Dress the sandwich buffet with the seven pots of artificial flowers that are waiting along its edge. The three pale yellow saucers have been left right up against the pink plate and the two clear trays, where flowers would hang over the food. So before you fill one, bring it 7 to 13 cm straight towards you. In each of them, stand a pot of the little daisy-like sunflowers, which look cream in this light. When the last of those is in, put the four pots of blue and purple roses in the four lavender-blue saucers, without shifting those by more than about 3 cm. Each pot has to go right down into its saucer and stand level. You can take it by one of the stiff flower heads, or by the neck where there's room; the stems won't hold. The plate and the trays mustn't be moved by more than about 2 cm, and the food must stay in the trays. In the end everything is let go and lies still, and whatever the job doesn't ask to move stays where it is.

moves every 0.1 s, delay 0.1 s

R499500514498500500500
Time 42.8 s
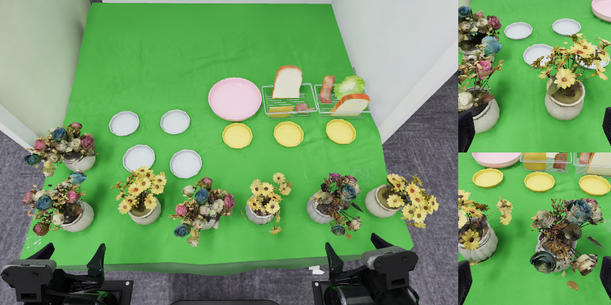C562 R568655281487554583599499517100 L421652278498547588600504500100

R497499527496500500500
R496498539496500500500
R496498544496500499500
R496498545496500499500
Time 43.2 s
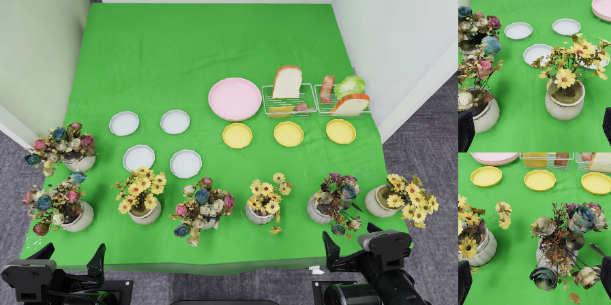C562 R567655289487559580599500517100 L421652278498547588600504500100

R496498545496500499500
R497496545497500499500
R497493546497501499500
R494496545
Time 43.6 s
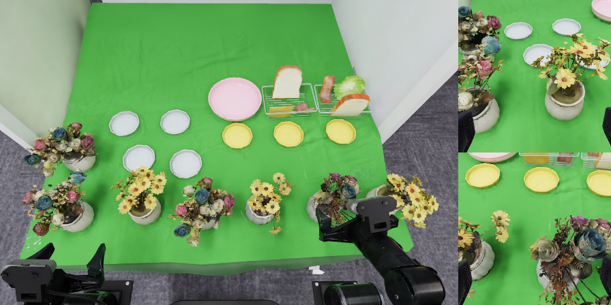C562 R566656302486565575599501517100 L421652278498547588600504500100

R491498544499501499500
R486503541500501499500
R482506538499502499500
R478510536499502500500
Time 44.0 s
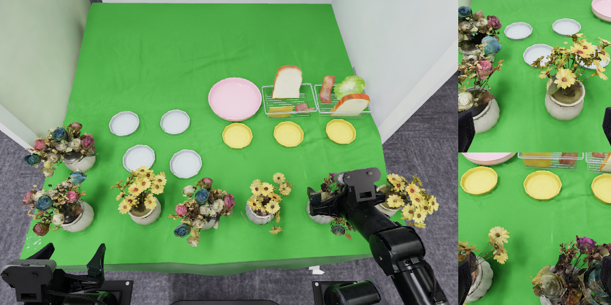C562 R562658314487568572599501516100 L421652278498547588600504500100

R476511534498502500500
R475512533498502500495
R474512533498502500500
R473512533497502500492
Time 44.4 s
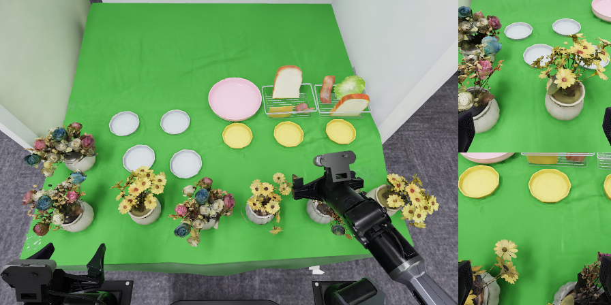C562 R555663324490572569599501513097 L421652278498547588600504500100

R473513532497502500495
R473514532496502500492
R473514532496502500494
R474514532496502499490
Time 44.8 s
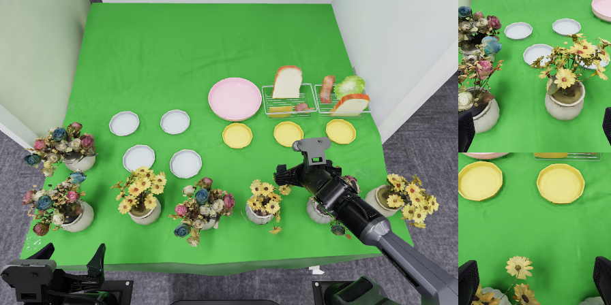C562 R547669334492577564599502510087 L421652278498547588600504500100

R474515532495502499493
R476515531495502499491
R477516530494502499494
R477517529493503499491
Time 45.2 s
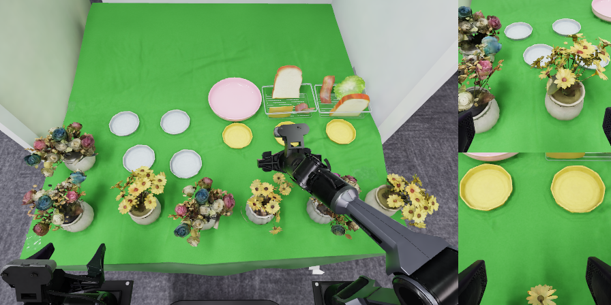C562 R538674344494580559600502508075 L421652278498547588600504500100

R477517529493503499493
R477517529493503499491
R477517529493502499494
R476516529493502498495
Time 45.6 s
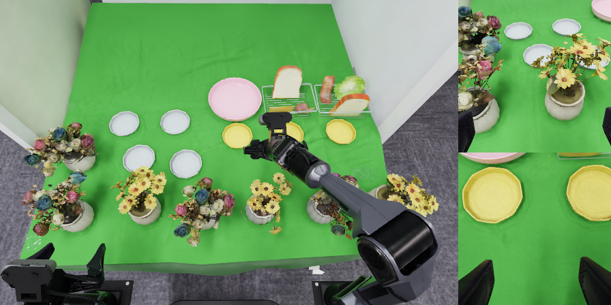C562 R530680354496584554600503504064 L421652278498547588600504500100

R476516528493502498500
R476516528494501498500
R477516528494501498500
R477517528494501499500
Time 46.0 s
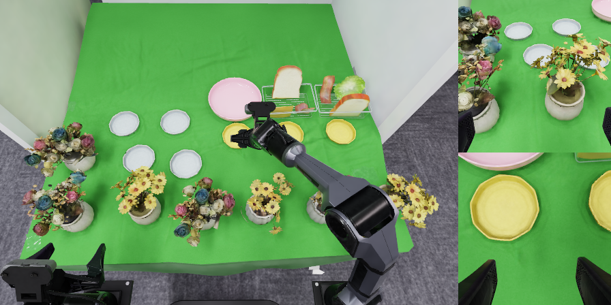C562 R522685364498588548600502501061 L421652278498547588600504500100

R477517527495501499500
R485512517496500499500
R487512514497500498500
R488512514497500498500
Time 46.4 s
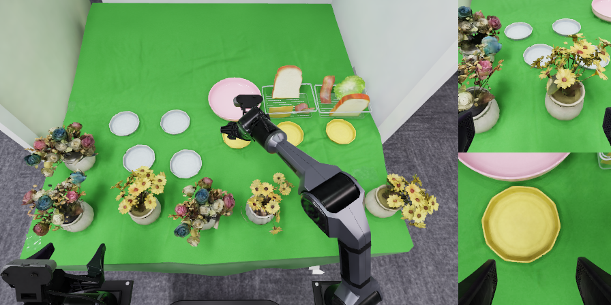C562 R515690372498590543600502499061 L421652278498547588600504500100

R487513515497500499500
R491511509
R494511506
R496511505
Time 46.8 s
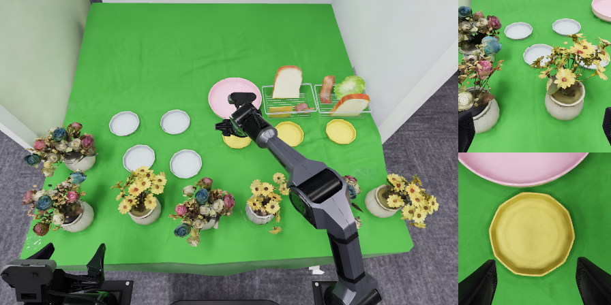C562 R512694376499591541600502498061 L421652278498547588600504500100

R496511505499500498500
R497510504
R497509503
R498508503
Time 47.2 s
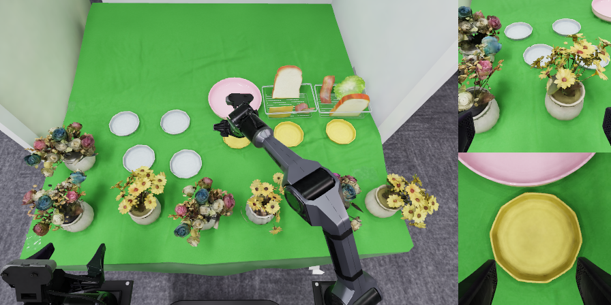C562 R510697377500592540600501498061 L421652278498547588600504500100

R498508504
R498507504
R499504503
R500502502
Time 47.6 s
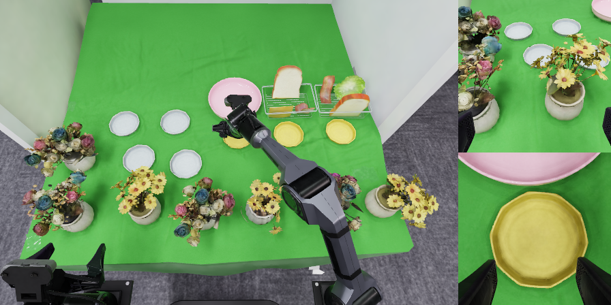C562 R510700378500592540600501498061 L421652278498547588600504500100

hold
hold
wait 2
R502513505498500499500 L500500512498500500500
R503526509496500499500 L500500524497500500500
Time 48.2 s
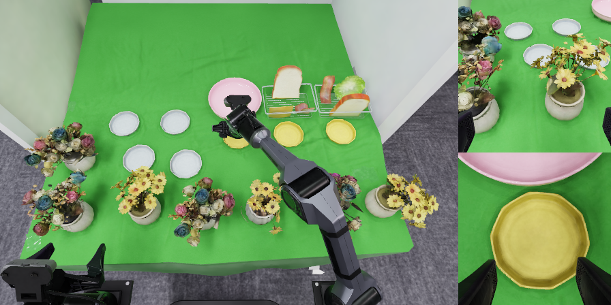C562 R509700378500592540600501498061 L421652278498548588600504500100

R504533509496500499500 L500499534496500500500
R505535507496500499500 L500499538496500500500
R506528503497500500500 L501499539496500500500
R504520501 L501499539496500500500
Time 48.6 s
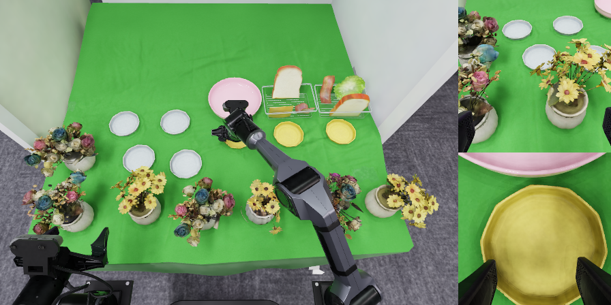C562 R509711380501593536600499499061 L421652288498552585600505500100

R502511491498500501500 L501498539496500500500
R502507481497500501500 L501495539497500500500
R502503470495501501500 L502493539497501500500
R502502464493501501500 L503494539497501500500
